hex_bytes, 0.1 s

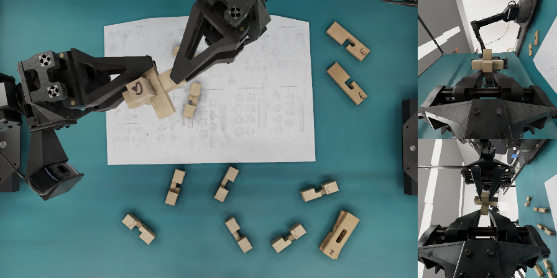R -32 386 83, -70 1 -71, 1 100 -1, 19. L -77 389 89, 97 -9 23, 8 99 7, 18. Camera 698, 0 100 2, 100 0 0

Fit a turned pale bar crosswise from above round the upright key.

800800800800800800FFF8017EF80180D7F87FD815
